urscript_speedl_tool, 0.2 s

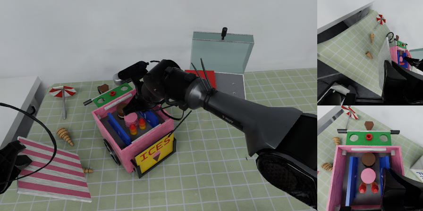R -71 461 409, -33 85 42, 79 0 61, 8. L -296 381 188, 3 72 69, 68 -53 51, 5. Camera 606, -3 75 66, 100 5 0

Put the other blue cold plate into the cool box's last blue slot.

speedl(in_tool([-0.002, 0.001, -0.003, 0.00, 0.00, 0.00]), a=5) # right
rq_move(239) # right
speedl(in_tool([0.000, 0.000, 0.000, 0.00, 0.00, 0.00]), a=5) # left
rq_move(255) # left
